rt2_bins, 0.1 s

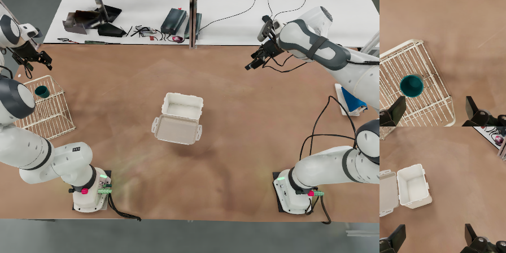R 480 -262 390, 14 54 -83, 89 -43 -13, 87. L 478 744 328, -2 -2 -100, 5 -100 2, 87. Camera -246 16 1182, 44 0 -90, 1 -100 1

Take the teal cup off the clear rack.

0 123 146 122 135 121 147 0 122 141 118 128 127 128 0
